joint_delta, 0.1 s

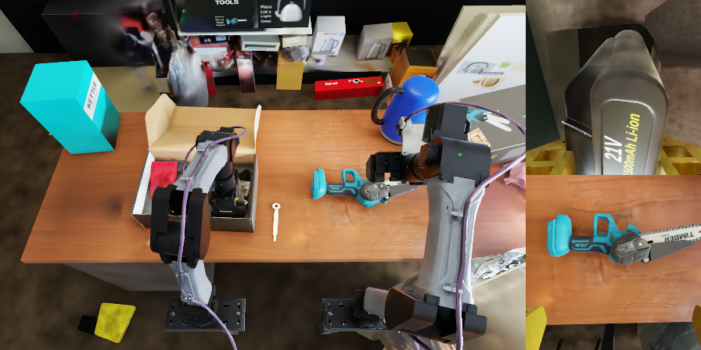R joints -13 78 97 -83 -6 -10, 275 -256 305, 45 1 -89, -2 -100 -2, 93. L joints -9 106 82 -75 2 -96, 297 157 94, -17 0 -99, 98 -6 -17, 34. Camera -83 35 923, 49 2 -87, 0 -100 -2

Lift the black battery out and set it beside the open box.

L502484518467494496490
